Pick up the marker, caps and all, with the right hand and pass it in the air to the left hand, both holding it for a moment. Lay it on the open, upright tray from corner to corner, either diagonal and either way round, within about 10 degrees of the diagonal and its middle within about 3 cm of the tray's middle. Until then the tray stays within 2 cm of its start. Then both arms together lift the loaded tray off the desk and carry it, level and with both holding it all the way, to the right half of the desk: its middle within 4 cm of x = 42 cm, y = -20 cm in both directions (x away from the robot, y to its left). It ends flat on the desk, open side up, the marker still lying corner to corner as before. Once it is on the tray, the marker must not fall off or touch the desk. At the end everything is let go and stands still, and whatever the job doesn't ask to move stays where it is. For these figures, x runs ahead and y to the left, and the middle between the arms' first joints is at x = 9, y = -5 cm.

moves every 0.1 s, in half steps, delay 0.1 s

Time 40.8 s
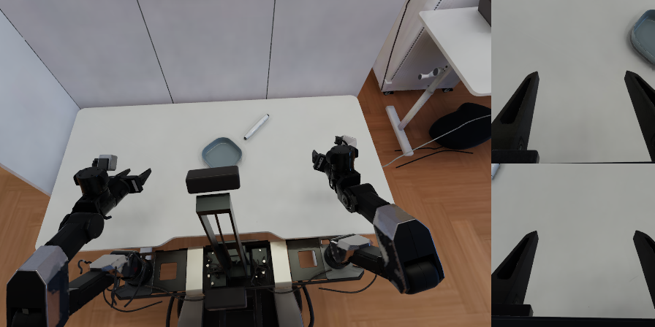C560 R564689371503559581595523480082 L415685354524551583596473489075

R466530545484506503495 L520502530489506491492
R461528553484512505495 L527502534485508489492
R450526568484512505500 L534502545483510487500
R462526547486506501500 L523504532487506493500
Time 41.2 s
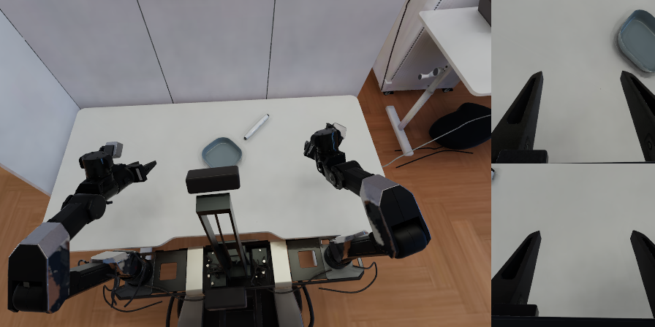C560 R558692380507565575592525470077 L420685361532556577593465487067

R460530543486506499495 L524502530489506493493
R454526548488512501495 L533500537485508489493
R441524559490512503500 L538500545483510487500
R454526540490506501500 L526504530487506491500
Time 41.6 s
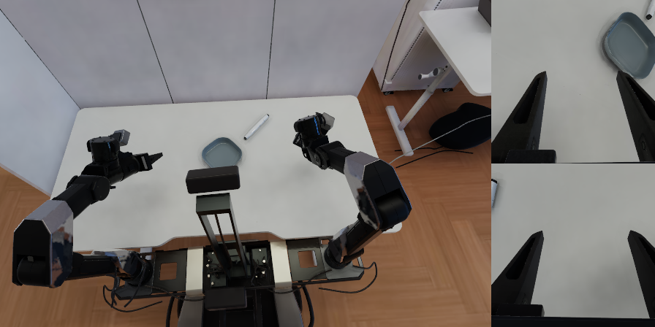C560 R551694389512570570589524461073 L425684368539560570589457486061

R453528536490506499494 L528502530489506491492
R448526542492512499494 L537500535485508489492
R433522555494510501500 L542500546483508487500
R451526536494504500500 L528504528487506493500
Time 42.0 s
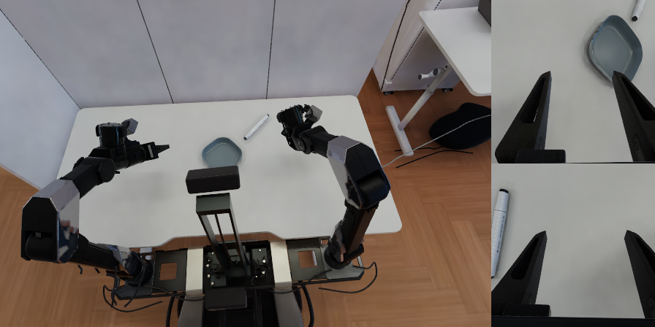C560 R543696397516573567585524453067 L431684374547562563585449487053

R449528532496506498495 L532500529489506493493
R443524535496512500495 L541496536485508489493
R426520546500510502500 L548496546483510487500
R445524530 L532504531487506491500
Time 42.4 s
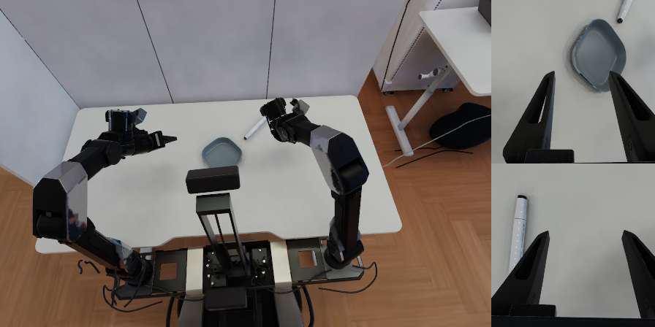C560 R535697405520573565581525446063 L438683381554564555581442488047

R444528525498504498500 L536500531489506491500
R444520527500508500500 L540496529487506489500
R435516531502506502500 L543494534489506489500
R446522522500506500500 L534502527489506493500
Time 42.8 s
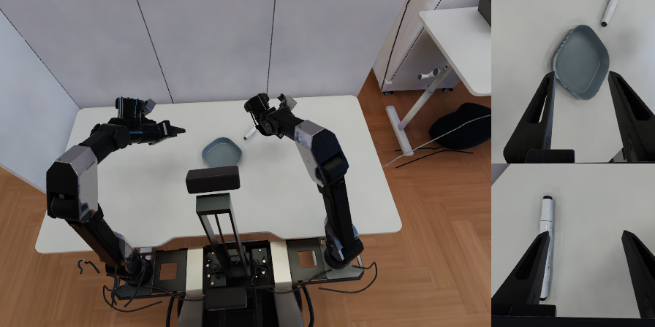C560 R525698410523573565577527442063 L444682387561564547576435490047

R461524515 L525500518492504495500
R467520511500502500500 L521500516494502496500
R471514510 L521498512496504496500
R473510508502502500500 L519500512496504496500
